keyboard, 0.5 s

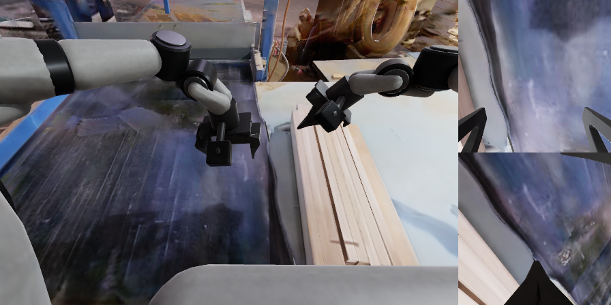R 172 334 420, -56 82 12, -70 -54 47, 0. L 10 374 362, 18 98 -2, -98 18 11, 89. Base. Camera 504, 0 71 70, 100 0 0

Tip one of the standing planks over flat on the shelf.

R> d2 f36 s32 k2 q4 l7
